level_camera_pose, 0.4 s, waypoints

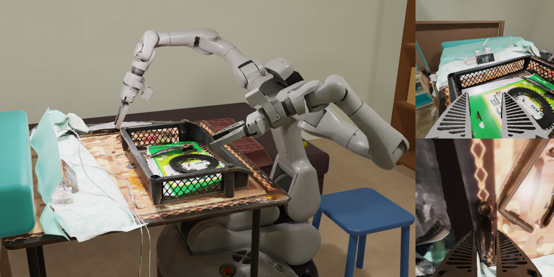R -401 681 2058, -39 91 -12, 26 -2 -97, 42. L 27 542 1465, -88 46 8, 9 0 100, 68. Camera 720, 0 34 94, 100 0 0
R400670764461591488526498403042 L507635616412546508509500600068

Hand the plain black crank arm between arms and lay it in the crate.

R400675764461591488526498403043 L507636616412546508509500600070
